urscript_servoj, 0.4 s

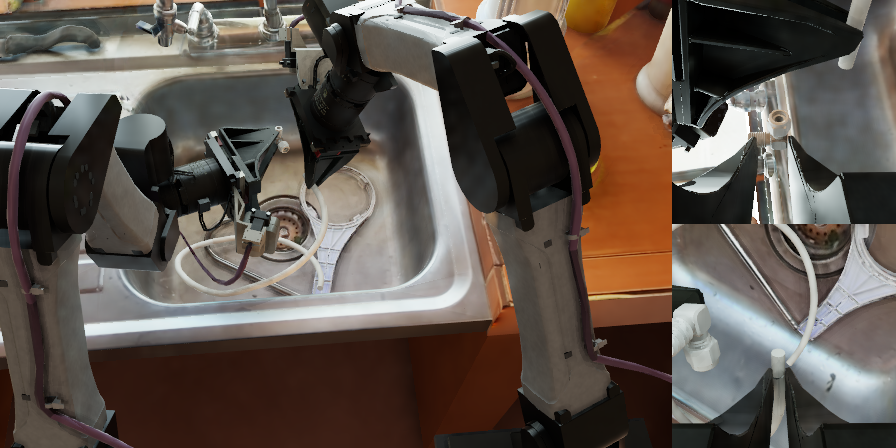R joints 22 129 97 -46 -22 6, 381 -6 -31, 3 43 -90, 32 -86 -40, 7. L joints -9 124 39 65 56 101, 415 42 1, 39 -90 -18, -16 13 -98, 19. Camera -117 4 701, 50 -4 -87, -8 -100 0
servoj([0.3792, 2.2571, 1.6860, -0.8012, -0.3920, 0.0971]) # right
rq_move(234) # right
servoj([-0.1534, 2.1591, 0.6869, 1.1403, 0.9794, 1.7543]) # left
rq_move(201) # left

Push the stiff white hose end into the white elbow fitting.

servoj([0.3787, 2.1992, 1.7019, -0.8098, -0.4179, 0.0798]) # right
rq_move(255) # right
servoj([-0.1644, 2.2253, 0.7634, 1.1576, 1.0205, 1.7626]) # left
rq_move(255) # left
